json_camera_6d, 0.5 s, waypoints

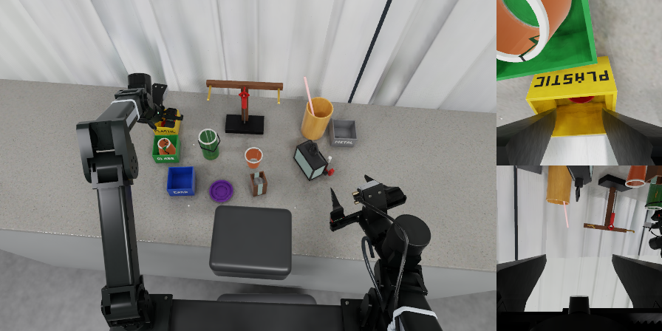R 235 48 732, -29 -71 64, -94 34 -4, 84. L -279 -150 1046, 7 4 100, -98 -17 8, 47. Camera 920, 0 -45 -89
{"right": {"position": [0.235, 0.048, 0.732], "rotation": [0.190, 0.615, 0.765, -0.938, 0.344, -0.043], "gripper": 0.084}, "left": {"position": [-0.279, -0.150, 1.046], "rotation": [-0.171, 0.985, -0.031, -0.982, -0.168, 0.081], "gripper": 0.047}}

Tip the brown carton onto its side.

{"right": {"position": [0.169, 0.039, 0.798], "rotation": [0.460, 0.515, 0.723, -0.583, 0.790, -0.191], "gripper": 0.066}, "left": {"position": [-0.261, -0.069, 0.908], "rotation": [-0.194, 0.957, 0.214, -0.968, -0.222, 0.115], "gripper": 0.048}}
